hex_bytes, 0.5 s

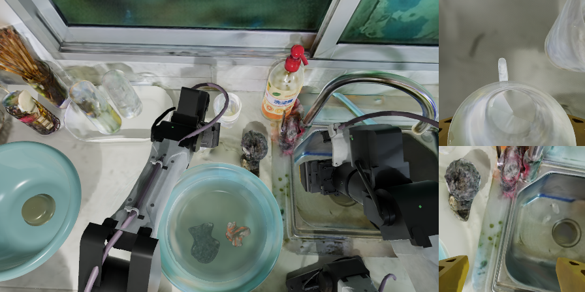R 226 571 172, -6 88 48, 99 0 14, 71. L -60 694 316, 6 87 48, 99 0 -13, 69. Camera 768, 0 93 36, 100 0 0

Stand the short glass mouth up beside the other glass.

7AD86E8358297FB7C03FF8087FE7F180280A80D00E
